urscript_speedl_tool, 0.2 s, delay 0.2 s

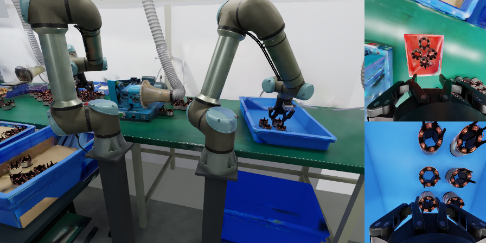R 552 485 1115, 3 98 21, -99 0 11, 49. L -616 377 1301, -1 93 37, -100 0 -1, 69. Camera 519, 0 40 92, 100 0 0

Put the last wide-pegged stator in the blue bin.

speedl(in_tool([0.001, 0.000, 0.004, -0.03, -0.01, 0.01]), a=5) # right
rq_move(74) # right
speedl(in_tool([0.000, 0.000, 0.000, 0.00, 0.00, 0.00]), a=5) # left
rq_move(52) # left
